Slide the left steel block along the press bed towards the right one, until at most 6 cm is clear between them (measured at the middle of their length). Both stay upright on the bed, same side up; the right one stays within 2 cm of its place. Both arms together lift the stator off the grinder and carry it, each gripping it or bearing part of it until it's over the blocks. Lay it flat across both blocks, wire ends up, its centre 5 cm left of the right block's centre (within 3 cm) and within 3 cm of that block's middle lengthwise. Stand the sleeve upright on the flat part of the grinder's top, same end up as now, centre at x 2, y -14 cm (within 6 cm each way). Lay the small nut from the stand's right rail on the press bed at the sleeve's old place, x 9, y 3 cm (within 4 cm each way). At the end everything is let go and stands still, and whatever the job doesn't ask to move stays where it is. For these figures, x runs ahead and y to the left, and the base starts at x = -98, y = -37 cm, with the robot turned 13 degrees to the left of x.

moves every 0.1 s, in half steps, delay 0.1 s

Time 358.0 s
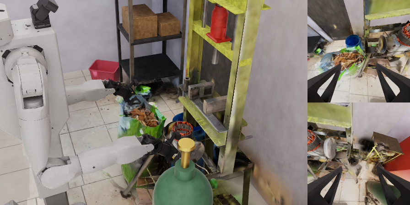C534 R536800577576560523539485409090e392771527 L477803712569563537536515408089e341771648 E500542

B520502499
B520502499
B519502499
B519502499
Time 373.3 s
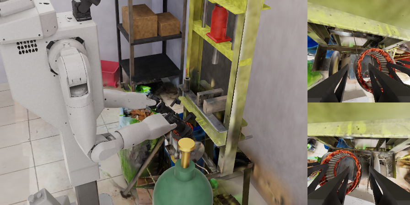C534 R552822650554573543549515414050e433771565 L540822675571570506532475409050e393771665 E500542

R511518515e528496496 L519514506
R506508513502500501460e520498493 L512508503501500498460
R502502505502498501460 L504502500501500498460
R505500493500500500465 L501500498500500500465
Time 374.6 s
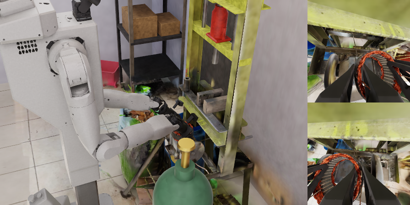C534 R554824652553572544550515415019e437770565 L543824675571570506532476408022e396770665 E500542

R473466491 L478464491
R474450494 L479448494
R480426496504500495490 L484424496
R489404500506500491490e486502475 L493398501504500491490
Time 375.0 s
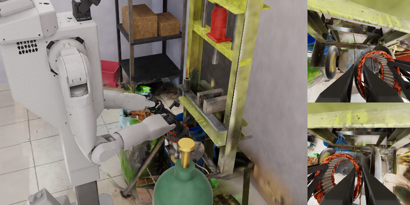C534 R547823648550576542549515414019e433771562 L535823671568573504533475409021e391771664 E500542

R501382503507500488490e497502475 L507376505503500486490
R513372501508500486490 L514368503504498484490
R515368500508502486490 L519364501504498484490
R517364500509502484490 L522360500505498483490e510498513
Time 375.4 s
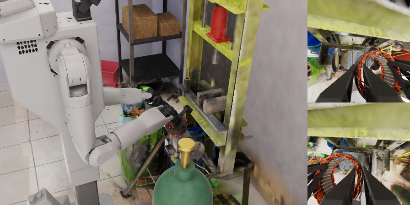C534 R544806647551575542550514415019e431771558 L533806670570572505531476408021e387771662 E500542

R519362501509502482490e519498486 L523356501506498481490e515498521
R521358502512502481490e528498485 L526352500506498479490
R526354500512500481490 L528348500506498479490
R522352498509500482490 L527348498504498480490e535496514
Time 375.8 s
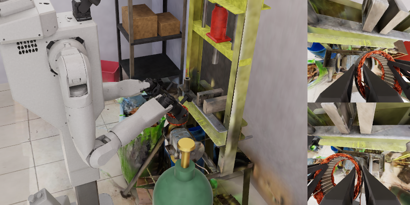C534 R545786645556571544550513415019e434771554 L534786669573568507530477407021e388771663 E500542

R525352497509500482490e597480436 L527350498502498479490e539496520
R528352496509500482490 L529350497505500478490
R533368503509500484490 L535364505506498481490
R536384508508500486490e591472479 L539378509502498484490
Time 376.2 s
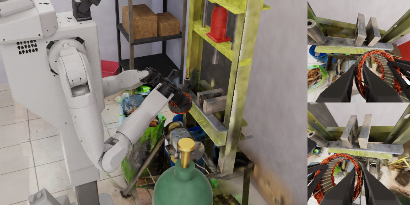C534 R548765644560566545551513415019e448768545 L537765667578563508528477407021e394771665 E500542

R548406515505500489490e596468487 L550402514500498489490e570486520
R559418520506500491490 L559414520499498491490e578482532
R571438527506502496490 L574432530501498492490
R575454533504502500490e586462522 L578450536502496496490
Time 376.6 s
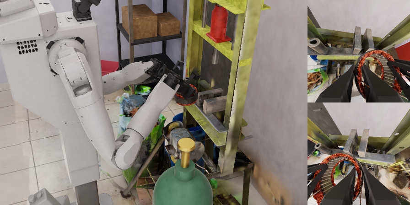C534 R556753646561565546551511415019e463763543 L545754669578562508528476407021e406768667 E500542

R582466533502500501490e591456520 L583460536499496497490
R585462536504500502490 L585458536499498497490e585464541
R583460536504502500490 L586454539501498498490e584460549
R581460539504502500490e581448524 L582454542501498498490
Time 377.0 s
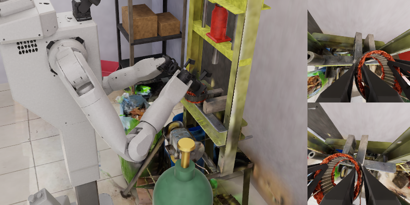C534 R570754651557569544551512415019e477756548 L559754674574566507530476408021e420764670 E500542

R576464535502502501490e583442514 L577458540499496497490
R578462532504502500490 L574462536499496497490
R571468527504502500490 L569464532499498497490e561456546
R562472527504502500490 L564466533501498498490e555454557
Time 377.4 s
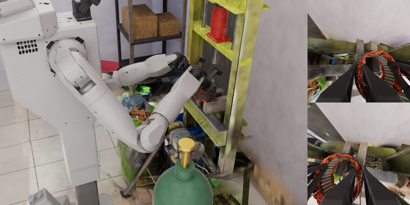C534 R582755656553574542550513415019e490748552 L571756679571570505531475408021e432757676 E500542

R555476529504502500490e557448508 L559468537502498496490
R553476530504502500490e561442499 L552470536502496496490
R548474520507502499490 L544476524500496496490
R539486509 L538482518500496496490e525468540
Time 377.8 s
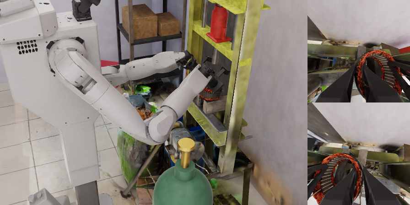C534 R591757660550576542550514414019e499740554 L580757683568573504532476408021e439751683 E500542

R524494510504504495490e528470490 L526488517502496494490e512474550
R515498510e529468482 L517490522500496494490
R516496504 L508498516
R509502504 L509502510e500488528
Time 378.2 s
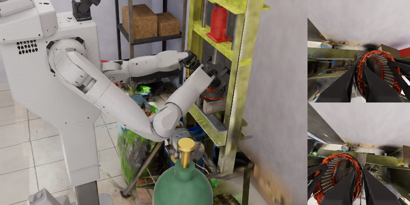C534 R595757661552575541549513414019e504735552 L583757684569572505532475408021e442747688 E500542

R507502505 L507500509e500488528
R505500504e510488491 L506496513
R505496504e510486491 L504496512
R503498503 L503498510
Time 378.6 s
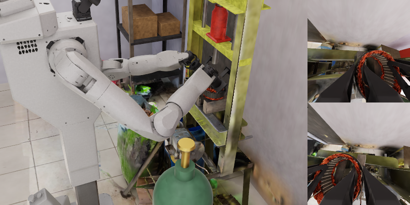C534 R595757661552574542549514414019e504734552 L584757684570572505532476408021e442746691 E500542

R503500503 L503498510
R503498503 L503500510
L503498510
L501498507
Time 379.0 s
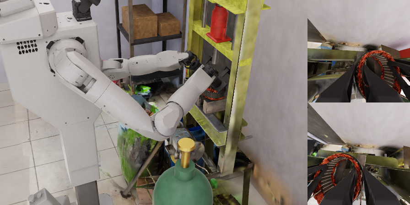C534 R596757661553574542549514414019e505733551 L584757684570571505532476408021e442746691 E500542

L502498505
R501498503502500501514 L502498505500498500514
R501498503502500501505 L500498504
hold
R500500496 L495502496506504502491
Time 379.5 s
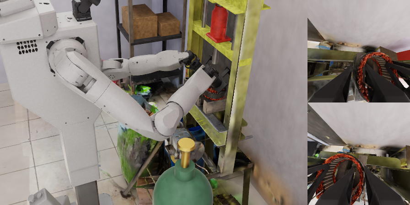C534 R596757662552573544548517414025e505733551 L585757685571570504533472410032e442746691 E500542

R500500496 L495504496506504502489
R500502494 L496504500504502501494
R501502496 L497502503
L497502501
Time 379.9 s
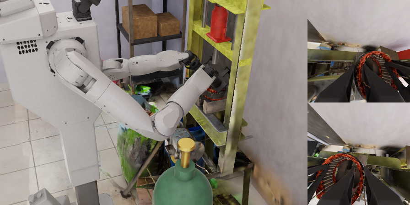C534 R596757662552573543549516414023e505733551 L585756684571570505532473409023e442746691 E500542

hold
R501500498500500500523 L499500504502500501523
R501500498500500500523 L499500502502500501523
R500498500500500500512 L502500494498502499512
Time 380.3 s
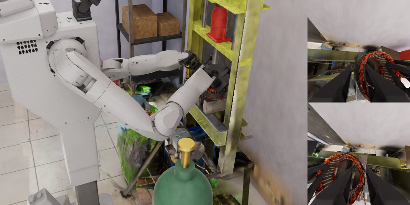C534 R596757662552574543549516414039e505733551 L585757686571571506533475409039e442746692 E500542

L502500490
L501500492
L500500494
R489488491 L488488493
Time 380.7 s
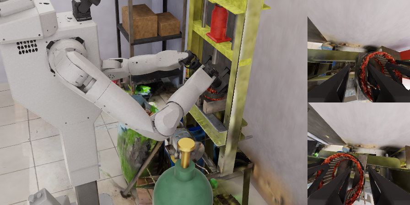C534 R596757662552574543549516414045e505733551 L585757686571570506533475409045e442746692 E500542

R479476483 L473476491
R464464477 L460466492
R461466467e509480441 L452468491e469506533
R448476462500502496500e505480424 L438478499504500500500e453506552
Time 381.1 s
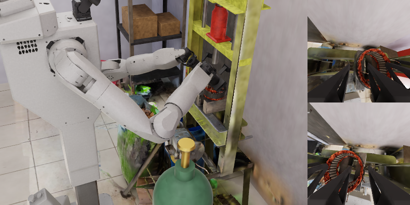C534 R590752659552574543549516414045e504733546 L580751684571570505532474409045e439748693 E500542

R450476447499506491500 L429480515510500496500
R437486436502510486500 L416492522515498491507
R413518433500510485500 L403510517517500490507
R396550426498512484492 L391532519522502489509e383514571
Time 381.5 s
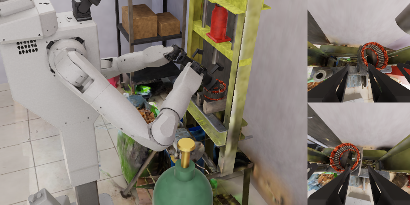C534 R580745649561568540545512412045e501733532 L566745685575566510531479407049e427750702 E500542

R396560421498514484492e428530406 L385540523523502490506e372506576
R412570419497514486492 L391542540524500488508e370498571
R424580422495514491500 L397544551525500486506e368496559
R436606423495516496500e350596476 L415564556521500491508
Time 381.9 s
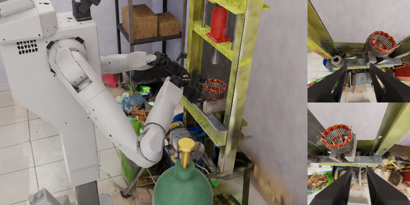C534 R564756635571562534539506408035e488740517 L547750690581556519529490405059e406752713 E500542

R428636417494518500500e346586470 L434576557515500495505
R427668404490520503500e344574463 L453568559511498494507
R428696391489520506500e342566460 L463560560511498494505e434494514
R430710385488522508494e344558463 L473548545508498497500e452500502
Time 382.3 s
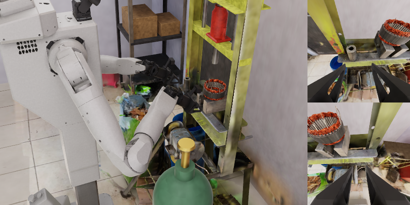C534 R559767627574561527533503405034e474749515 L536763700584549524528498404067e388750720 E500542

R435716383487522510494e350550470 L478538528
R441704390487520510495e362544479 L487522506
R443688401487518510500e376538487 L495504502
R452648427490514509500e399532498
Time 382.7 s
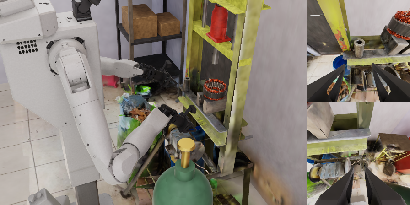C534 R553791613575564518524499403026e457756511 L532769705584548526529500404068e383750721 E500542

R461604452494508509500e424524506
R476548484500504506500
R495504502 Le497506492
R510488502 Le497506492
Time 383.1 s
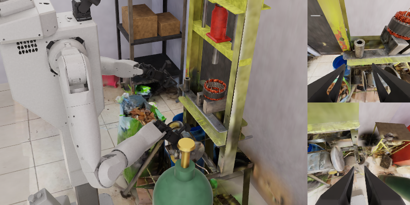C534 R546810605572569511519496402026e444760511 L532769706584547526529500404068e383750721 E500542

R506492502
R501496503 L500506496
R501498503
hold
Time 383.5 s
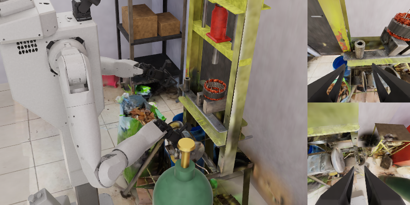C534 R547808605573568511518496402026e444760512 L533768706584547526529500404068e382750720 E500542

hold
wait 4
L516506504
L529512508
L546516514
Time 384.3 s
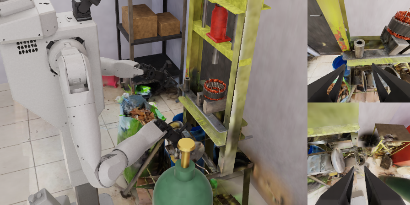C534 R547808605573568511518496402026e444760512 L534770706584548526529500404068e384751720 E500542

L558510517
L560508518
L556504516
L552504515
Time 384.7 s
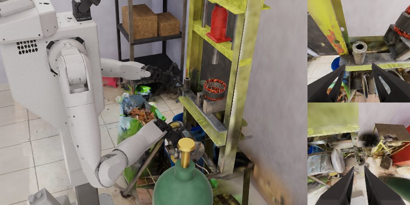C534 R547808605573568511518496402026e444760512 L543774709584548526529501404068e391752718 E500542

L550502514
L542500513
L533496509e525504486
L519494506501500496460e513504490
